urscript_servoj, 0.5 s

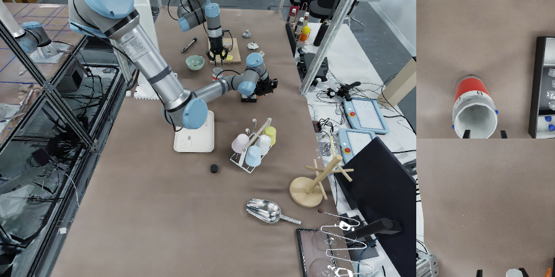R joints 47 -47 69 -50 104 -210, 719 -154 123, 45 24 -86, -88 0 -47, 44. L joints -28 -136 -103 -85 -102 198, 416 12 188, 17 -14 -98, 98 0 17, 36. Camera 413 -1138 1000, -3 58 -81, 100 6 0
servoj([0.8213, -0.8117, 1.1992, -0.8712, 1.8167, -3.6586]) # right
rq_move(128) # right
servoj([-0.4870, -2.3739, -1.8057, -1.4769, -1.7739, 3.4501]) # left
rq_move(151) # left

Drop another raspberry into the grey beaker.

rq_move(127) # right
servoj([-0.5590, -2.3957, -1.7247, -1.5260, -1.8319, 3.4936]) # left
rq_move(150) # left
